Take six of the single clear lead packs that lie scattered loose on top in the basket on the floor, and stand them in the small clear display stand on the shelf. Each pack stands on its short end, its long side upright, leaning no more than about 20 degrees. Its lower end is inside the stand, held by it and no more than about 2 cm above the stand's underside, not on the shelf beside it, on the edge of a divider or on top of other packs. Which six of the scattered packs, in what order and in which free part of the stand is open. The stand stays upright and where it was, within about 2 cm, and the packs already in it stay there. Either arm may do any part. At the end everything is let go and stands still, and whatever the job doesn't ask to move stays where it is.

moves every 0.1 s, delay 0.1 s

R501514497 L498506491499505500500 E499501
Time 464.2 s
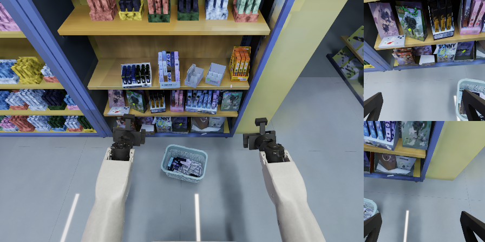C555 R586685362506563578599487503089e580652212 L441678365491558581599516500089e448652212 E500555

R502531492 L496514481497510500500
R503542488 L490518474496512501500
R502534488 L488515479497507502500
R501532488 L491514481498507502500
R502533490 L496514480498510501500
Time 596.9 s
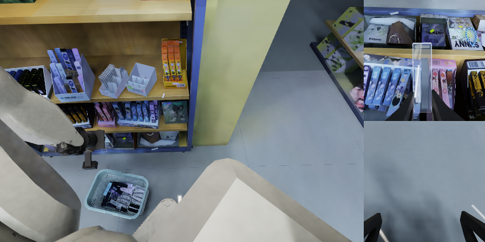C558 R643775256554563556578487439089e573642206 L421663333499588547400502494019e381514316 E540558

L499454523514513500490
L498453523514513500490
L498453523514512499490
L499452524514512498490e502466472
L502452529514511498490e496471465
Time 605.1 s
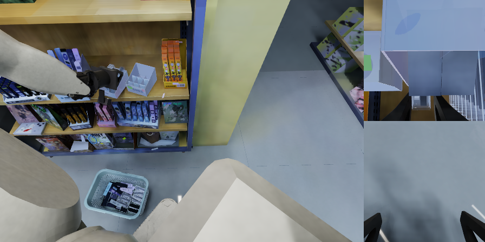C558 R643775256554563556578487439089e573642206 L439627390528553580406500533024e378506308 E540558

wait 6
L500497497
L498493494
L492482477
L485471463
L483478461500501500500
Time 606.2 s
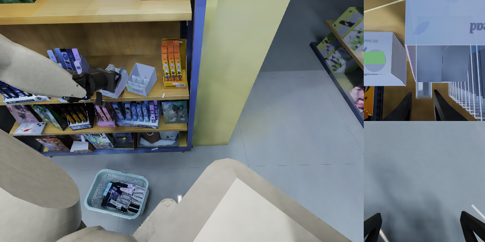C558 R643775256554563556578487439089e573642206 L438624382528553580406501533024e378502305 E540558

L484488467501502500500
L485498468500502500500
L493500477
L492505479498501501500e493500486
L489509476498500501500e491503485
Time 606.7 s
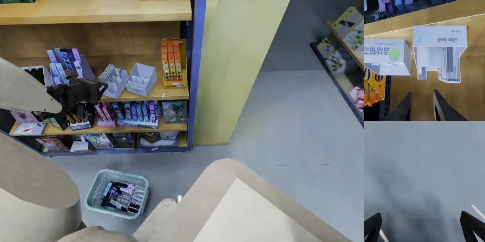C558 R643775255554563556578487439089e573642206 L431620366530554579407501536024e380490298 E540558

L487513470497498501500
L495507482
L496516486495497501500
L494526485492495502500e492516501
L494534480490494503500e491521505
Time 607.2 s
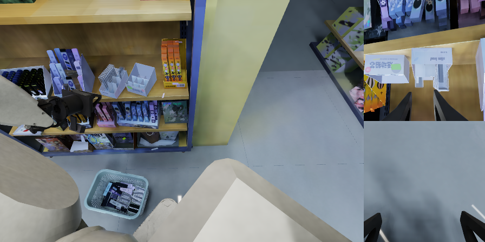C558 R643775256554563556578487439089e573642206 L425626356526559576405500532024e378491295 E540558

L501522488494496501500
L505520491494494500500
L501528487490490502500
L501526488491491502500
L508527486491491500500
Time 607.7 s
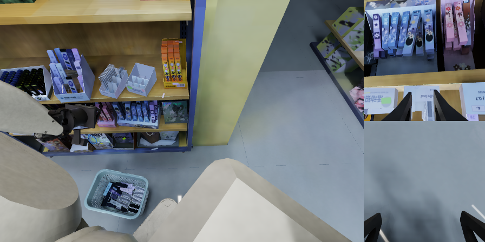C558 R643775256554563556578487439089e573642206 L422637350513570570402499519024e375498298 E540558

L506531485489487500500
L506535484487485500500
L510536485487486498500
L508535486488486498500
L506534486488486498500e500531516
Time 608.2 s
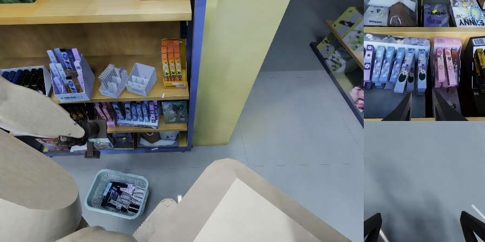C558 R643775256554563556578487439089e573642206 L424654340497585553400500493024e373513305 E540558

L507535486488486497500e502531515
L506536484487486497500
L504537482487485496500
L507535486488485495500
L508534488489486495500
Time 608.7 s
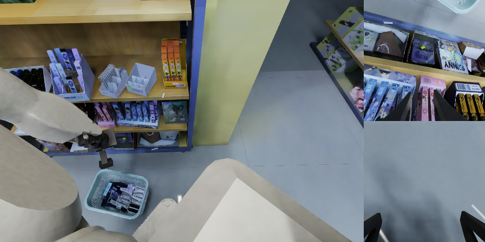C558 R643775256554563556578487439089e573642206 L426671332489595530406500466024e374527311 E540558

L507534487489486494500
L507535486489485493500
L506535486490485493500
L507535488491486492500
L507534487490486492500
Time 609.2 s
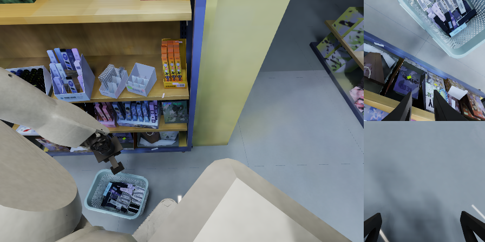C558 R643775256554563556578487439089e573642206 L428688324495600508419500442024e375540315 E540558

L505534487491485492500
L506535487492485491500
L505535485492485490500
L505535485492485490500
L503535484492485490500
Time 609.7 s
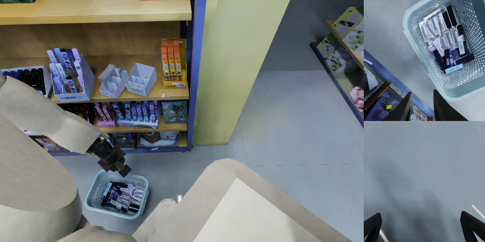C558 R643775256554563556578487439089e573642206 L431702317510599494436502423024e377551317 E540558

L503536484493485490500
L503536484493486489500
L503536482494486489500
L503536483495485489500
L504536481495485489500e502538487
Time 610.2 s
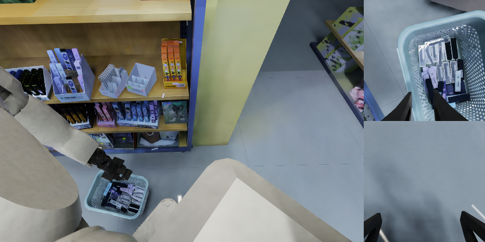C558 R643775256554563556578487439089e573642206 L433720310534593488462502407024e381566318 E540558

L503537483496486489500e501541483
L503541482496483487500e502546479
L496541482496483489500e503544480
L494548479496484491500e506550478
L498550479497487493500e509552477
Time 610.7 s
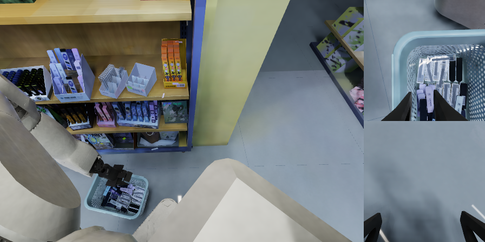C558 R643775256554563556578487439089e573642206 L435733307550586492481502402024e383580314 E540558

L501545486498490495500
L503529493499493497500
L504522500500495498500
L500520505501496498500
L499520505501496499500
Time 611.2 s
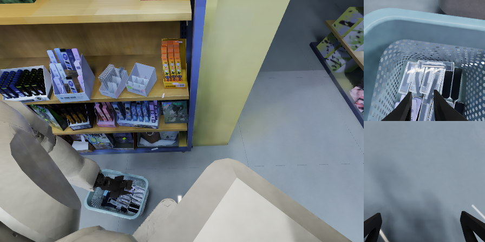C558 R643775256554563556578487439089e573642206 L435749301556583497495500400024e387597306 E540558

L501517499500497499500
L503514498500497499500
L503511501
L501509502
L500508503500498499500
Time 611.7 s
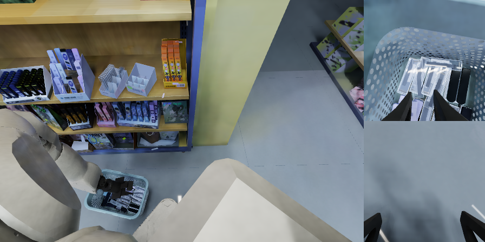C558 R643775256554563556578487439089e573642206 L435756301557582500499500400024e390603303 E540558

L500509503
L501509502501498499500
L502506501
L501503500
L500502502
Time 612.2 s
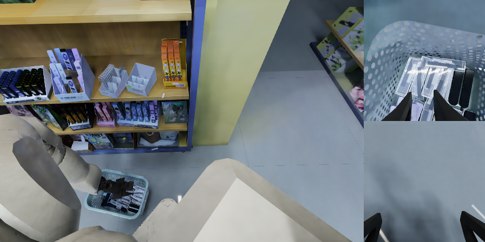C558 R643775256554563556578487439089e573642206 L435759301558582500501500400024e392606301 E540558

L499501504
L499501504
L500501503
L500501503
L500501502
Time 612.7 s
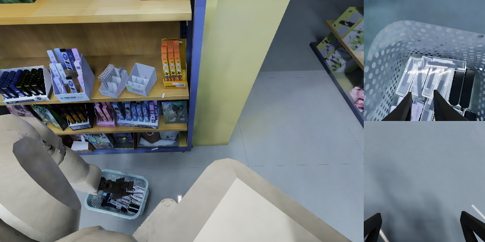C558 R643775256554563556578487439089e573642206 L435759302558582501501500400024e392607301 E540558

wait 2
L500504502500500500507
L499507503500499500507
L500509503
L502509501
L502507500
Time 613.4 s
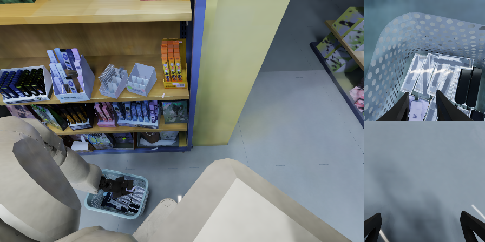C558 R643775256554563556578487439089e573642206 L434761304558582503503501400030e393608300 E540558

L502507500
L501508499
L502509499
L503510498
L503510498
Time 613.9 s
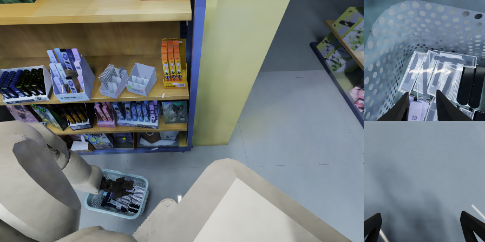C558 R643775256554563556578487439089e573642206 L434764304558582502503501400030e394611299 E540558

L503509498
L503509498
L502507499
L502507499
L502507500
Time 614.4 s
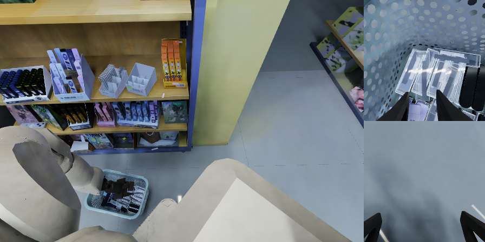C558 R643775256554563556578487439089e573642206 L434768303558582502503501400030e397615297 E540558

L502509501
L503509501
L504509501
L505509501
L504509502
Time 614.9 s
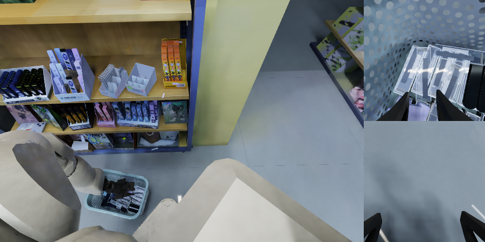C558 R643775256554563556578487439089e573642206 L433771304557582502503501400030e399618295 E540558

L504509501
L504509500
L504509500
L504508500e505510490
L504505500e502507492
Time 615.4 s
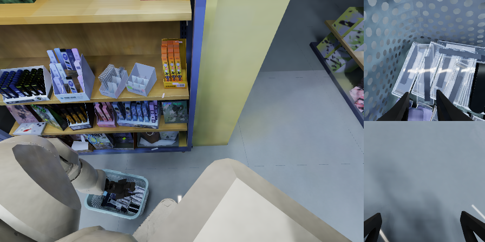C558 R643775256554563556578487439089e573642206 L434775305558582502503501400030e402622292 E540558

L500503496
L498503495
L499502497
L500502498
L501502498
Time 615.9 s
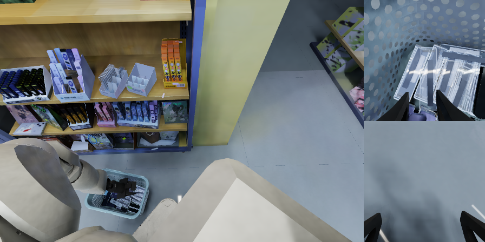C558 R643775256554563556578487439089e573642206 L435775306558581503503501400030e403623290 E540558

L500502498
L501502498
L501501499
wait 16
L498503498
L496504495
L495505495
L496505493499501500500
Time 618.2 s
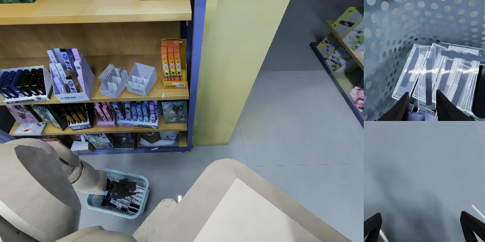C558 R643775256554563556578487439089e573642206 L434776305558581502503501400030e403623290 E540558

L500505497
L503504503
L503503504
L502504503
L500500500
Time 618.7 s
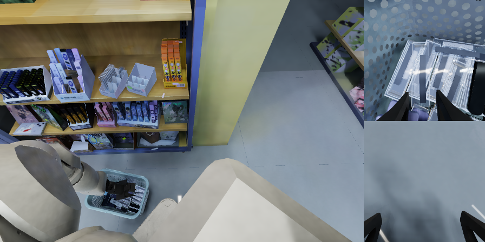C558 R643775256554563556578487439089e573642206 L434777303558581500501500400030e404624289 E540558

L500500500
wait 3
L501501502
L502501503
L502501503
L502502504
L503502504
L502501504
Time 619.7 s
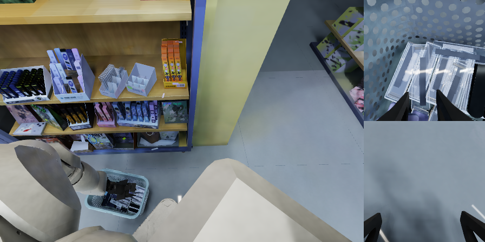C558 R643775256554563556578487439089e573642206 L434776303558581501502500400030e404624289 E540558

L500501503
L500501502
L501501502
L501501502
L500501502
L501501502
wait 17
L500502500
L500503501
L501504501
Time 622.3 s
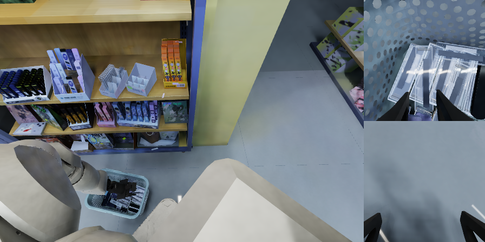C558 R643775256554563556578487439089e573642206 L435776305558581501502500400030e404624289 E540558

L501504501
L503504499
L502504499
L501503500
L501502500
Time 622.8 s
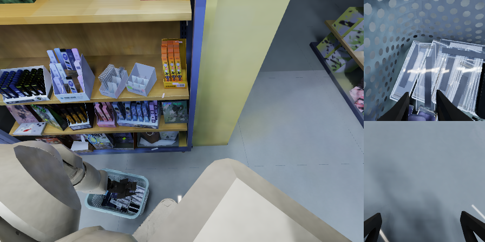C558 R643775256554563556578487439089e573642206 L434778305558582501502500400030e405625289 E540558

hold
hold
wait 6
L500501499500501500479
L500501499500501500479
L499501500500500500490
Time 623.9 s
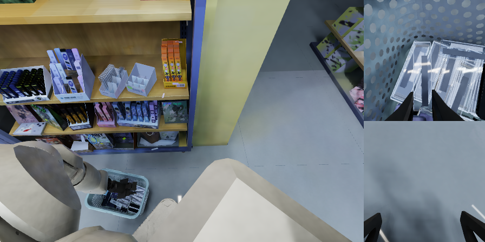C558 R643775256554563556578487439089e573642206 L435778305558582501502500400020e406626289 E540558

L499501500500500500490
L499501499500500500491
L497500498
L494498497
L496494497
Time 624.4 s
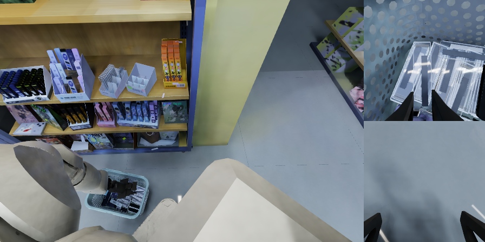C558 R643775256554563556578487439089e573642206 L435778305558582501501500400019e406626289 E540558

L494490498
L492479499
L491470498
L490456498
L489452499
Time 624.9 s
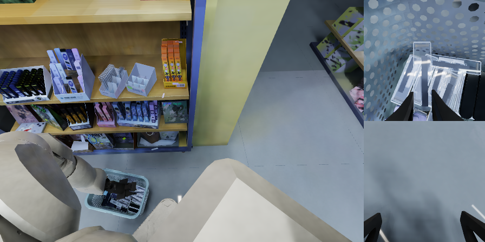C558 R643775256554563556578487439089e573642206 L437768303559580501502500400019e397616295 E540558

L491463499e473463514
L492481500e484481504
L492496499
L497502494
L501502496
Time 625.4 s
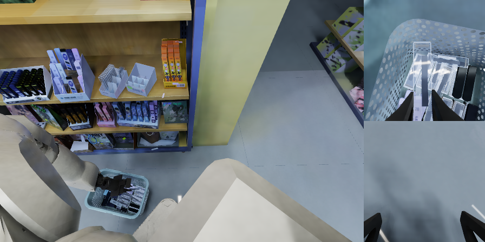C558 R643775256554563556578487439089e573642206 L433756304558581501502501400019e388604300 E540558

L500501498
hold
hold
L498502500
hold
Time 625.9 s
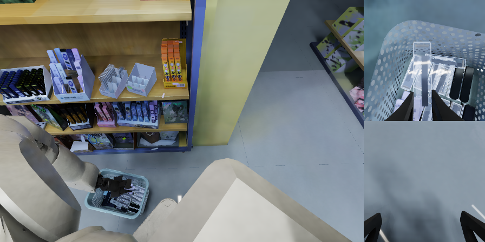C558 R643775256554563556578487439089e573642206 L433756303558581501502500400019e388603300 E540558

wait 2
L500483500500505502490
L500478500500506502490
L498465504501508502490
L494473510502506503490
L497467510501509505490
L498478508501507504490
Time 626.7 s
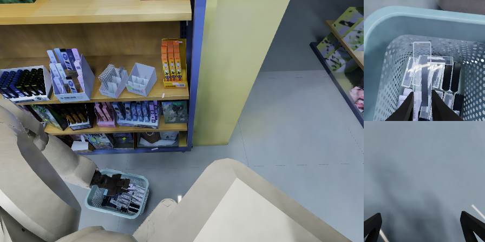C558 R643775256554563556578487439089e573642206 L432744302554584495490500401019e383591306 E540558

L503467507501510504490
L495465514503513510490
L498460515503515512490
L495462524506514512490
L497464522506514511490
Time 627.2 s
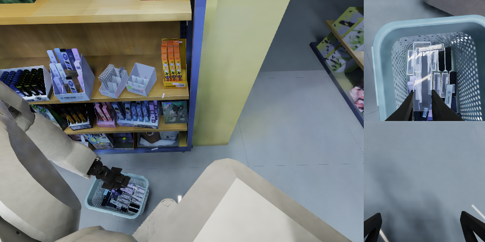C558 R643775256554563556578487439089e573642206 L431729304538592487469500405019e380574313 E540558

L498464518505514511490
L498464518506514511490
L498464519507514510490
L497464518508514510490
L496465517508514510490
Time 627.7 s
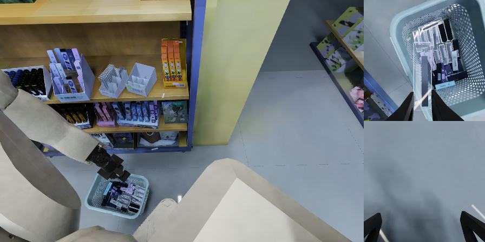C558 R643775256554563556578487439089e573642206 L429713311517598489447500415019e378559317 E540558

L497465516508514509490
L497465517509514509490
L497465517510514509490
L497465516510514508490
L497465515510514507490
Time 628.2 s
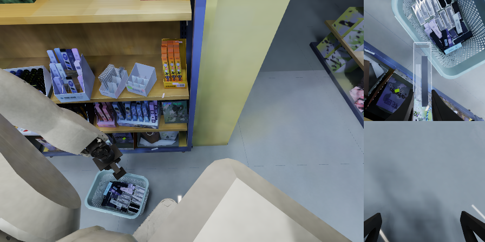C558 R643775256554563556578487439089e573642206 L427694319497600505424501434019e378543318 E540558

L496465515510514507490
L495464515511514507490
L494465513511514507490e508468505
L493465512511513507490e510467505
L491464511512515507490e511466504
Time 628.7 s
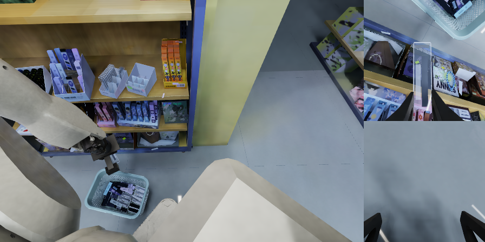C558 R643775256554563556578487439089e573642206 L427677328491596527410504456019e379529319 E540558

L490464509511515507490
L491466511512514505490
L493466513512513504490
L494465513512513503490
L493465513512514503490
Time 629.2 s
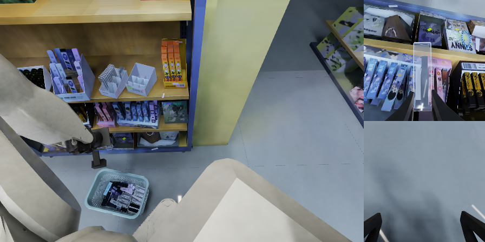C558 R643775256554563556578487439089e573642206 L424661334493588548402503479019e383514320 E540558

L493465512513514502490
L493465513513514502490e505471487
L493466513512514501490e500472482
L498463518514514499490
L500460521515514498490
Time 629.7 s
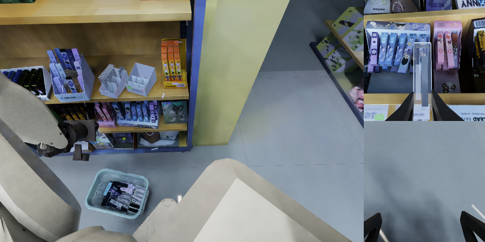C558 R643775256554563556578487439089e573642206 L421642340507573568400502508019e387498315 E540558

L497463517514513498490e498475475
L497462520514512498490e487478462
L505454531517513496490e480480453
L514446542519514494490e482481452
L514440547521512494490e483483452
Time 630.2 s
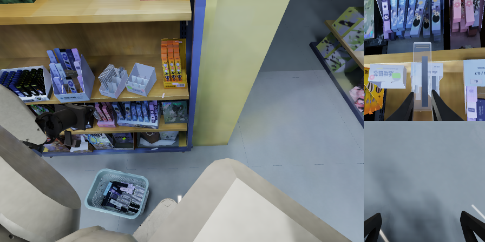C558 R643775256554563556578487439089e573642206 L422626348525557578404503529019e386489305 E540558

L509455536515508495490e487489465
L506473522509504497490e492495478
L500490509504500500490
L498501501
L500502500
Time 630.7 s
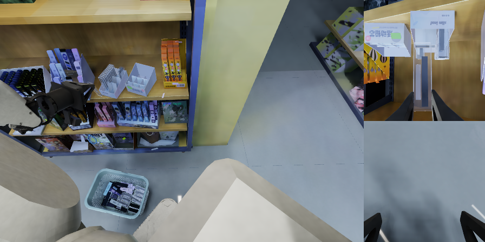C558 R643775256554563556578487439089e573642206 L425612359535543583407502537019e382484294 E540558

L500502500
L500502500
L499502500
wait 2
L505500511
L509499522
L512497529e485515489
L510498528501500501490e481519485
